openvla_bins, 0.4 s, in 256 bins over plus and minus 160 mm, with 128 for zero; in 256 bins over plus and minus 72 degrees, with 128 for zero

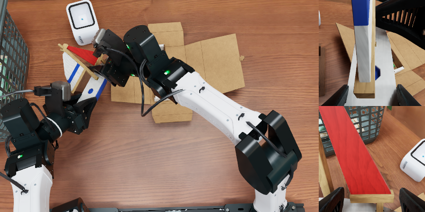R -154 -119 770, -82 -17 55, 39 -87 31, 56. L -190 -15 767, 51 -58 64, 85 22 -49, 44. Camera 901, 0 -32 -95

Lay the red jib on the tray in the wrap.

128 128 128 128 127 128 96 128 128 128 128 128 128 77
